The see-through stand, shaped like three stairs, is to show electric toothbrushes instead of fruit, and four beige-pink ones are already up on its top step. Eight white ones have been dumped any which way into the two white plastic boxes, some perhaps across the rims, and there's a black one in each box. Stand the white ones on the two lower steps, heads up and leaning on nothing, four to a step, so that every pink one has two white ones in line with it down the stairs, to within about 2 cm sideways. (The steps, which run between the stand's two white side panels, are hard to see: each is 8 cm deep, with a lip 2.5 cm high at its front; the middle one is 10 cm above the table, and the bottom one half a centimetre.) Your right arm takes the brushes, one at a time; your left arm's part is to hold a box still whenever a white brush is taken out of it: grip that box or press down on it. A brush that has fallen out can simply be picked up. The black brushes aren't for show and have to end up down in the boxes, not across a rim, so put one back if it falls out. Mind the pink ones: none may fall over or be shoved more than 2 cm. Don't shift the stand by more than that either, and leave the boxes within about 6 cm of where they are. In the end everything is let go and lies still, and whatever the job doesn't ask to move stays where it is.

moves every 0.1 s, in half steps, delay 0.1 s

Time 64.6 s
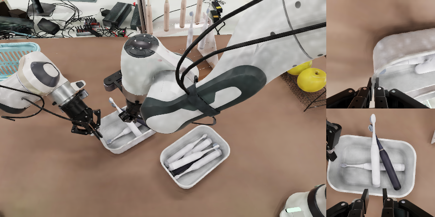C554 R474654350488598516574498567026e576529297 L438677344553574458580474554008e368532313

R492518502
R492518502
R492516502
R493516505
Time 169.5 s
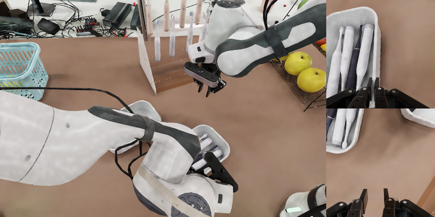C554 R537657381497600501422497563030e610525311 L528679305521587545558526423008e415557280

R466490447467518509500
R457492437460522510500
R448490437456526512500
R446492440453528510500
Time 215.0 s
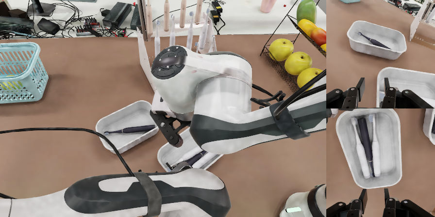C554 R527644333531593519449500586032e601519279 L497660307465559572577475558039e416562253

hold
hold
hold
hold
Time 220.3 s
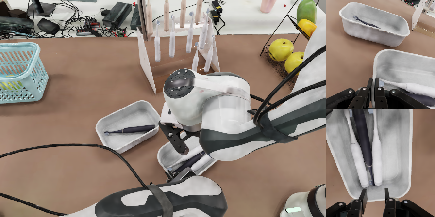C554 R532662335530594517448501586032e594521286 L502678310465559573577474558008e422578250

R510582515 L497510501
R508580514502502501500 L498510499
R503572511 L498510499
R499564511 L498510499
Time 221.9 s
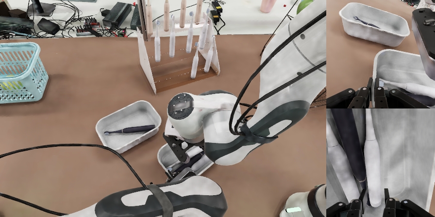C554 R536683338531593518448501586032e581527298 L502678310465559573577474558008e422578250

R476532507 L498510499
R475532504 L498510499
R477528503 L498510499
R478526502 L498510499
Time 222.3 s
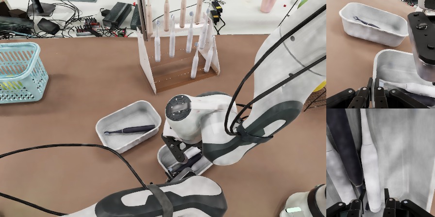C554 R534686339531593518448501586032e579528299 L502678310465559573577474558008e422578250

R483524502 L498510499
R486526501 L498510499
R486524501 L498510499
R486522501 L498510499
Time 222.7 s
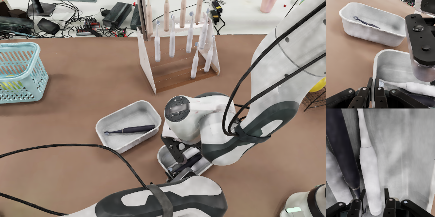C554 R534687339531593518448500586032e578529300 L502678310465559573577474558008e422578250

R487520499 L498510499
R487518499 L498510499
R487516499 L498510499
R488514500 L497510498
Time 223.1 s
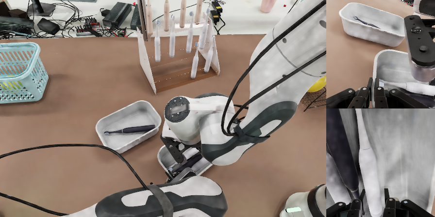C554 R533688339531593518448500586032e578530301 L502678310465559573577474558008e422578250

R491510500500500500468 L496510500
R495506502500500500468 L496510500
R497506501500500500470 L496510500
R499502502500500500476 L496510500
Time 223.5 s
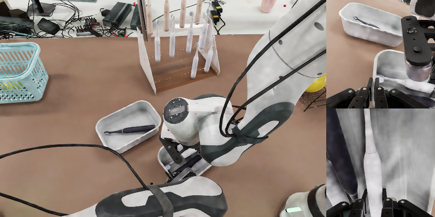C554 R532688339530593519448500586024e577530301 L502678310465559573577474558008e422578250

R499502502500500500476 L496510500
R499502502500500500476 L496510500
L496510500
L496510500
L496510500
L496510500
R497496501 L496510500
R497490501 L496510500
R494474499 L496510500
R491458500 L496510500
R484432500 L496510500
R478406499 L496510500
R477388496 L498510499
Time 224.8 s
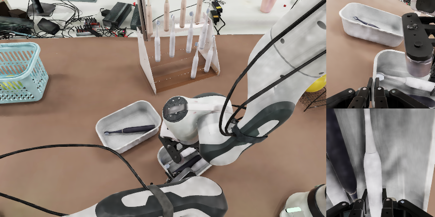C554 R531686339530593519449499586024e578529300 L502678310465559573577474558008e422578250

R479378493 L498510499
R486394488 L500510500
R492412486 L500510500
R497440485 L502510501
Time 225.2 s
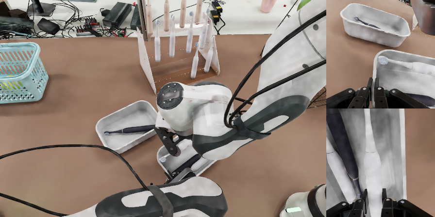C554 R528674340530593520450498586024e583525295 L502678310464559573577474558008e422578250

R508460486495498497490 L502510501
R513472489496498495490 L502510501
R515478490494498494490 L502510501
R515478490496498495490 L502510501
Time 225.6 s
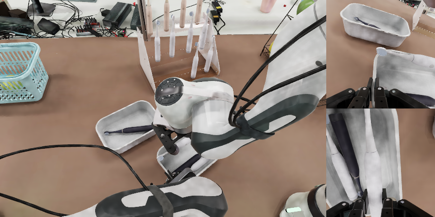C554 R526670340529594520449497586024e586524293 L502678310464559573577474558008e422578250

R514478492496498495490 L502510501
R510478494 L502510501
R506482497 L502510501
R504488500 L502510501
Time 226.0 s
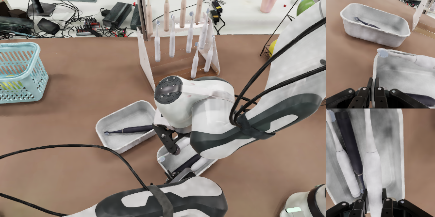C554 R527668339531593519449500586024e587524292 L502678310464559573577474558008e422578250

R506496501 L502510501
R506502501 L502510501
R504506500 L502510501
R503506499 L502510501
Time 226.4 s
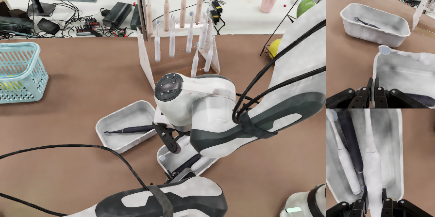C554 R528667339531593519449500586024e588523291 L502678310464559573577474558008e422578250

R502506497 L502510501
R501506498 L502510501
R498504499 L502510501
L502510501
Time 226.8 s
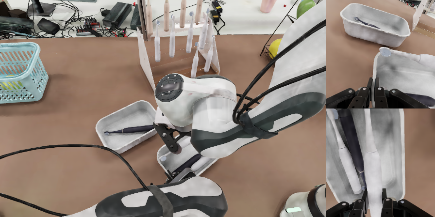C554 R528667339531593518449500586024e588523291 L502678310464559573577474558008e422578250

R497502501 L502510501
R497502501 L502510501
R497502501 L502510501
R497502501 L502510501
R497502501 L502510501
R497502501 L502510501
L500510500
L500510500
L502510501
L500510500
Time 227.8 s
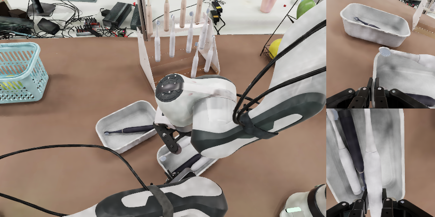C554 R528667339531593518449500586024e588523291 L502678310464559573577474558008e422578250

R500494504503504502490 L500510500
R499484506507508504490 L500510500
R499464513517520507490 L500510500
R498444520526528510490 L500510500
R501428528534534512490 L500510500
R504420530538536514490 L500510500
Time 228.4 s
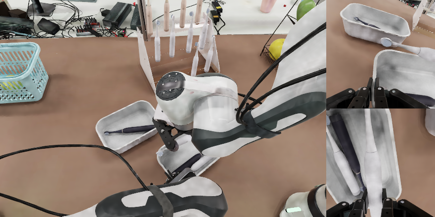C554 R527664340529593521457493590024e590522290 L502678310464559573577474558008e422578250

R508420530540538515490 L500510500
R513422530540538515490 L500510500e499508490
R514426533540538515490 L500510500e500510488
R515430536540538518490 L500510500
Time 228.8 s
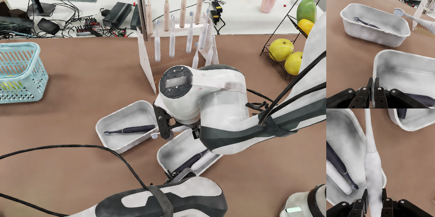C554 R525655346524591532477473593024e595520285 L502678310464559573577474559008e422578250

R514436537539540520490 L502510501
R514438540539540520490 L502510501
R514442545538538521490 L502510501
R512444548537538523490 L502510501
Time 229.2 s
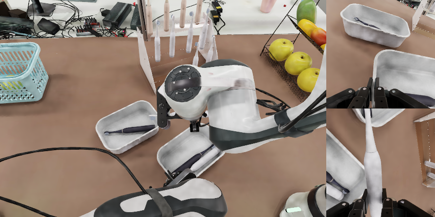C554 R525648351521587544499456590024e599519282 L502678310464558573577474558008e422579249

R511448550538538526490 L502510501
R510452551537536528490 L502510501
R507458552536536529490 L502510501
R505462553535534531490 L502510501
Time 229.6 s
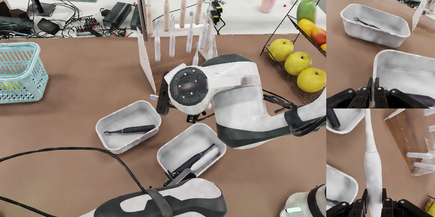C554 R526642358520582554522442579024e602519280 L502678310464558573577474558008e422579249

R500466553535532536490 L502510501497500501531e499508490
R499468555535530536490 L502510501497500501531e498508487
R499472555534530537490 L502508501498502499530
R499474555533530539490 L503498504501502498520
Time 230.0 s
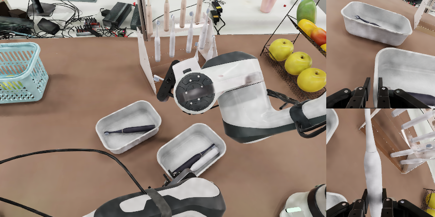C554 R526638366516575564544436563024e602519280 L502680310464559572577475559023e422580248

R497478555532528541490 L500478500501500498511
R495482559530526540490 L497466498
R492490560529526542490 L491450495
R491494561528526543490 L485438489496498500500
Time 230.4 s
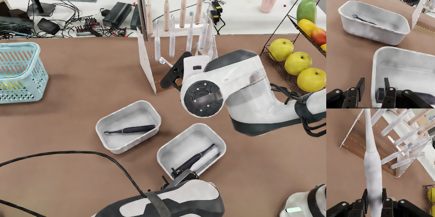C554 R526635374512567573565439545024e602519281 L503680310465558574577473557039e421581247

R488500562528524543490 L477420487489500496500
R485502565528522545490 L468406487483502493500
R481504567528522545490 L463406488474504485500
R478504572527520547490 L460410489465508481500
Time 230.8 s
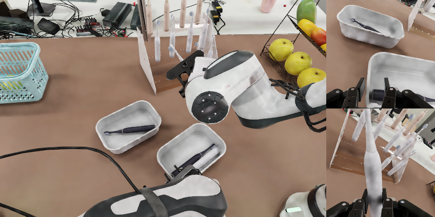C554 R527636381508559581582450528024e599519284 L505670309469561573578472557039e419574246

R476504576527520547490 L455422491458510477500
R478506581528520548490 L450434491453512474500
R479508582528520548490 L447444489451512473500
R478510581528518548490 L444452485449512472500
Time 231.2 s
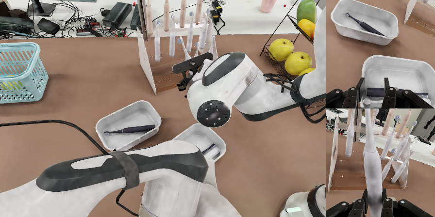C554 R526638389503551586594470515024e596521289 L506659310482576563577471557039e411555250

R476516585527516547490 L446458481448514471500
R474520588527514547490 L446462481448514471500
R472530595521510537490 L449468481451514473500
R471538601517508528490 L452474475455514475500
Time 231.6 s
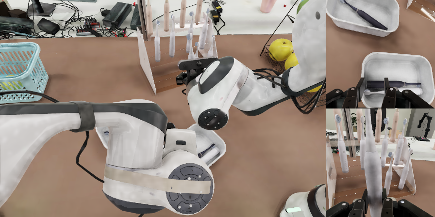C554 R525641398499542591599491505024e591524297 L504653312498589546576472558039e400540258

R471538598513506518490 L457480471460514478500
R468544599512504511490 L463484468463514480500
R466550598510502506490 L466486470466514479500
R466554598510500503490 L468486471466512479500
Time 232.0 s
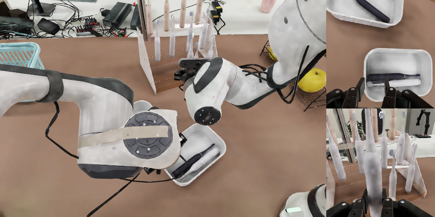C554 R524648409498539592600500502024e585529307 L501650313511595530576473559039e392532266

R470542582508500502490 L470488472474510485500
R470546579508500502490e472560576 L471488475473512483500
R469552581508500502490e472564578 L473488474471514479500
R469550576508500502490 L475490475471514479500
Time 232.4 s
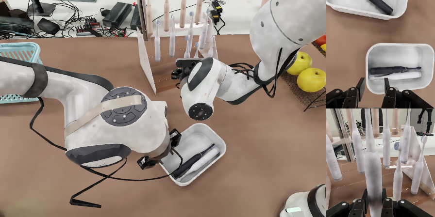C554 R522656418498539592600501502024e580536316 L500650312520597516576474559039e388529271

R467556576508500502490 L471494482467514477500
R465558572509500500490 L471496482463516472500
R466556561509498500490 L471502482460518469500
R468554553509498500490e482568561 L472508484461518467500
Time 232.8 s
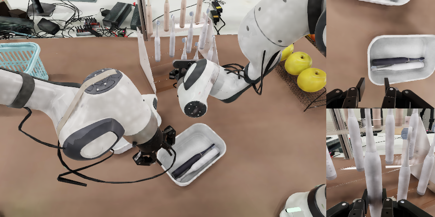C554 R520665426498539592600501501024e578543325 L499651312532595497576476560039e386528276

R474548543508500502490e490560554 L474514485463518468500
R479540534508500502490 L478516481466516470500
R484528528508500502490 L485512478472516475500
R485516523511500501490 L492512477478514481500
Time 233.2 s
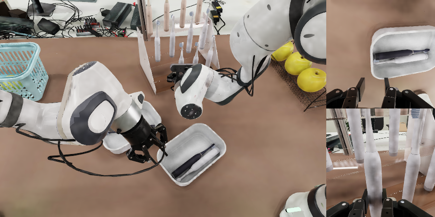C554 R518673429498539592600501502024e576550331 L496655313546586478575475561039e385528283

R484506521511500501490 L495510476483512486500
R483502518511498501490e509524525 L499510477484512487500
R483500518508498502490e513522526 L501508478484510487500
R488500518508500502490 L505504480488508489500
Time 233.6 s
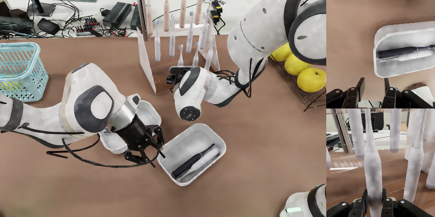C554 R517675430498538592600501502024e576552333 L494658313551580469576475560039e386529286

R494498519507500499490 L505504482487508490500
R492494518508500498490 L506502481487508490500
R489492516508498498490 L506498481489508491500
R489492516508498498490e507516516 L505496482492506493500
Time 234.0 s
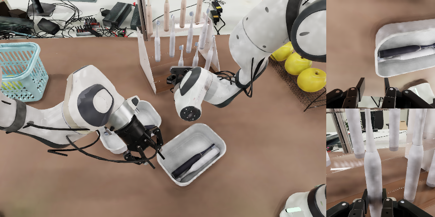C554 R517676430498538592600503501024e578553335 L494661312553577464576475560039e388531288

R489496515508498498490e507514516 L505492482496506495500
R496500511 L506490481496506495500
R501504507 L506488481497506496500
L504488481497504496500
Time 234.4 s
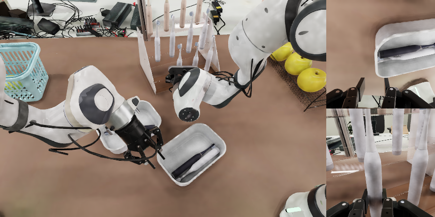C554 R516675432497535594600502502024e579555336 L494661312554576463576475559039e388531289

L502490485
R499496497 L499492490
R499496497 L498492495
R501496498 L497492498
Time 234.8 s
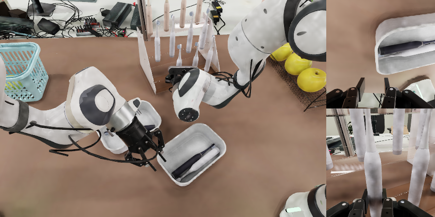C554 R516676432497535594600501502024e579555337 L495661311554575461577474558039e388531289

L497494498
L497494498
L497496498
L495498497
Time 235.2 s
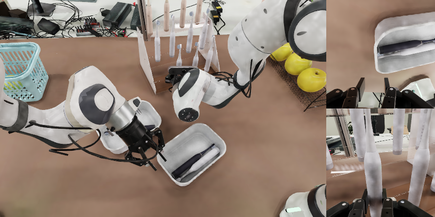C554 R516676432497535594600501502024e579555337 L495660311555574461577474558039e388531289

L495500497
L493502496
L495502497
L497502498
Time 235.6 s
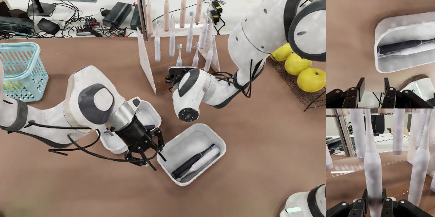C554 R516676432497535594600501502024e579555337 L495660310555574461577474558039e388531289

hold
hold
hold
hold
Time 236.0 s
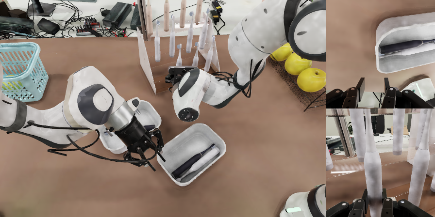C554 R516675432497535594600502502024e579555337 L495660310554574461577474558039e387531289

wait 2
R502502497
R502504497
R501506498
R501506498
R500508500
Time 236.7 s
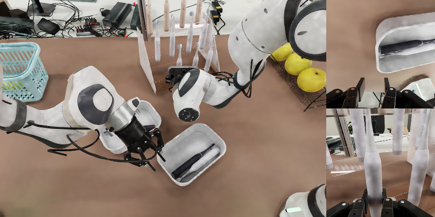C554 R516676432497535594600501502024e579555337 L495660310554574461577474558039e387531289

R500510500e514512517
R500512500e517514519
R501516503
R503520504
R500524504
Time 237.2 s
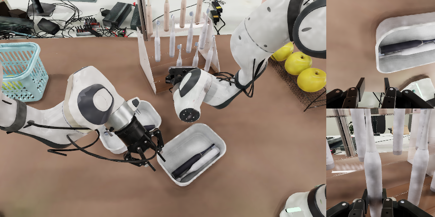C554 R516675432497535594600501503024e581555338 L495660310554574461577474558039e387531289

R498524503
R498524503e511528525
R497524505e515528527
R499524506
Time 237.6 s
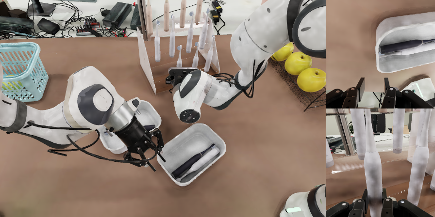C554 R516676431496535594600501503024e581556339 L495660310554574461577474558039e387531289

R502526508
R501526507
R499524506
R497526505e511530525
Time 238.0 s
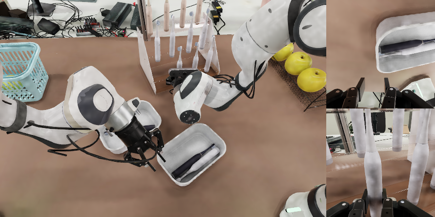C554 R516678431497535594600501503024e583558341 L495660310554574461577474558039e387531289

R497528505e515534527
R499530506
R501534507
R500500500500500500490
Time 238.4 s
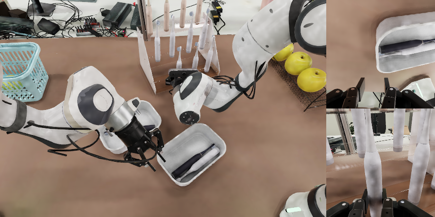C554 R516678432496534594600501503024e584559342 L495660310554574461577474558039e387531289

hold
hold
hold
R503502502
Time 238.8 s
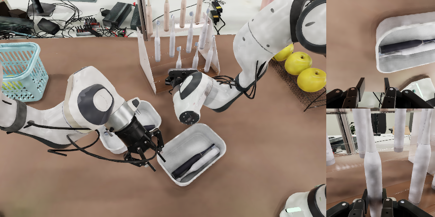C554 R516677431496534594600501504024e585559342 L495660310554574461577474558039e387531289

R503502502
hold
hold
hold
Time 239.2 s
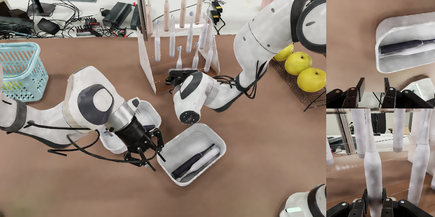C554 R516677431496534594600501504024e585559342 L495660310554574461577474558039e387531289

hold
R498502499500500500530 L503510502
R500502500500500500530 L505522503
R500502500500500500530 L512548507
R500504500500500500522 L519572511
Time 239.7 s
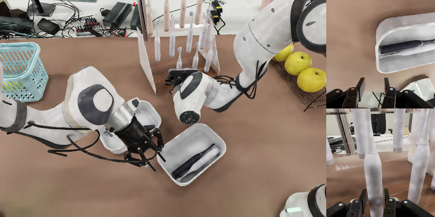C554 R516677431496534594600501504036e585559342 L495661310555574461577474559039e388531289

R500504500500500500512e512510511 L524584514
R500504500e516510513 L530586517
R500506500 L530578517
R502508501 L530566517
